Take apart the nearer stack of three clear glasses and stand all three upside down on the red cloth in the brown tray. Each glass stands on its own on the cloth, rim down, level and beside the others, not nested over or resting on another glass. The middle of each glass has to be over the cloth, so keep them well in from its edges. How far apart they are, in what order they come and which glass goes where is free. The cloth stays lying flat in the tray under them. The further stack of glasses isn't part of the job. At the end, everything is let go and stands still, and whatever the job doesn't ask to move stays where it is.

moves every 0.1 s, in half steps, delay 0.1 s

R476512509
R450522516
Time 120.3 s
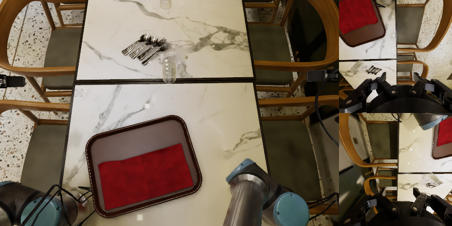C571 R608644327499589546400500497088 L387646320498589545400498499088

R410540531
R380554541
R349568551
R329576557
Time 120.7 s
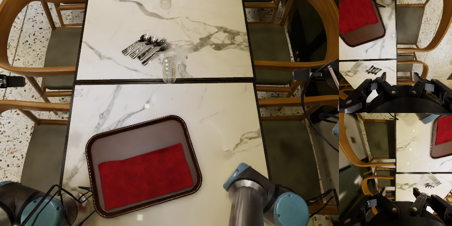C571 R598649331499589546400500497088 L387646320498589545400498499088

R314582560
R308586563502502500500
R303588564
R301588564
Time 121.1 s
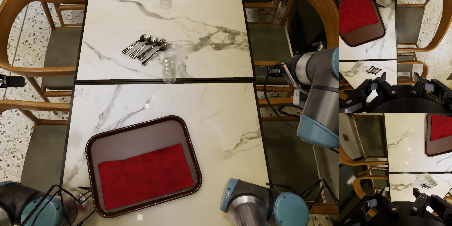C571 R576658338499589546400500497088 L387646320498589545400498499088

R299590564
R299590564
R299590564502502500500
R299586564
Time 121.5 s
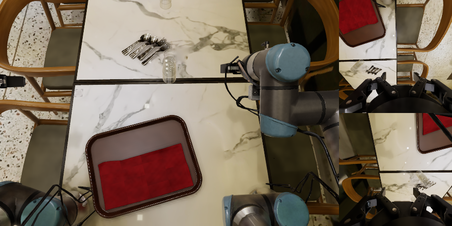C571 R550671347499589546400500498088 L387646320498589545400498499088

R299586566
R299588566
R303590566502502500500
R307594567
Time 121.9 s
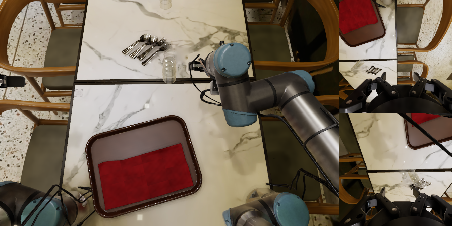C571 R529680354499588547400500498088 L387646320498589545400498499088

R321594566
R334596564
R361592562
R384588558502502500500
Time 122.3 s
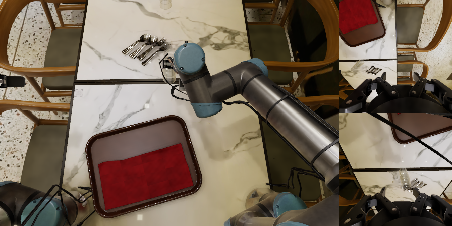C571 R508691362500588547400500499088 L387646320498589545400498499088

R416580550
R440572545
R463552531
R480532520
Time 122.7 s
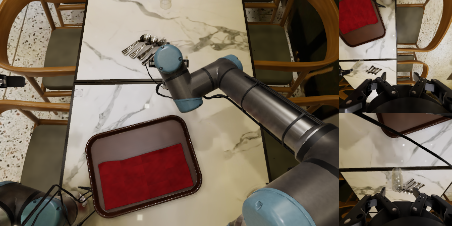C571 R498700368500588547400500499088 L387646320498589545400498499088

R489518512
R494508507
R497504504
hold
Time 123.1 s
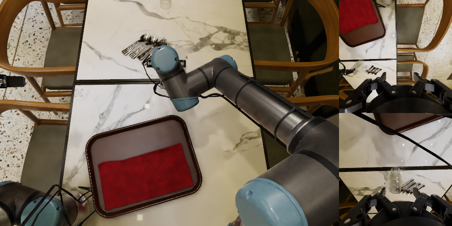C571 R497703369500588548400500500088 L387646320498589545400498499088

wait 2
R508508512
R520516524
R522534535
R522550543
R518560542500500500493
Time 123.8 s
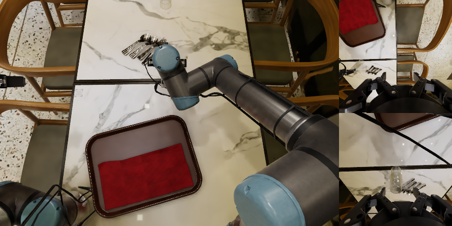C571 R499705372500588548400500500088 L387646320498589545400498499088

R512564539500500500493
R508556532500500500486
R505548526500500500486
R503532517500500500484
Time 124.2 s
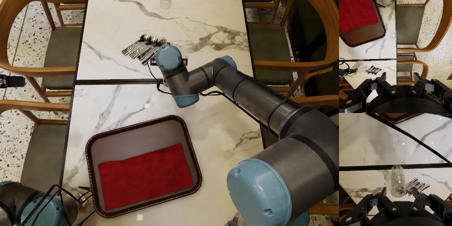C571 R500712377500588548400500500081 L387646320498589545400498499088

R502518511500500498486
R503506507500500498460
R501496504500500498460
R502490502500500500460
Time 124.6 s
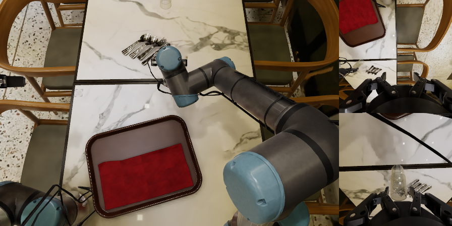C571 R500714378500588548400500501067 L387646320498589545400498499088

R502488502500498500460
R500488500498498500460
R500486500500498500460
R502478502500500500460
